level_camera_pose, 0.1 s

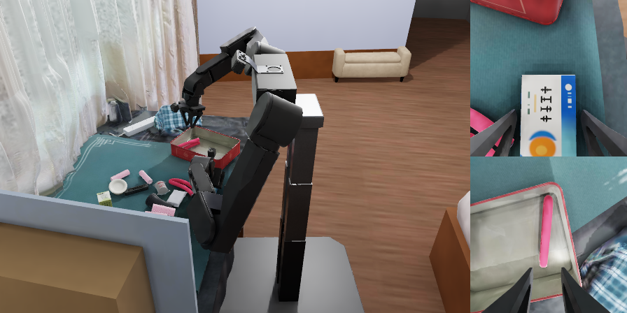R -190 923 1589, -14 98 -14, -71 0 71, 30. L -93 1012 1293, 11 87 47, 97 0 -23, 71. Base. Camera 1035, 0 56 83, 100 0 0
R453731647486598486429500571030 L477753573511587547597500477071 B500500500

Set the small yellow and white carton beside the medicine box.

R453731647486598486429500571032 L478751573512588546597499477071
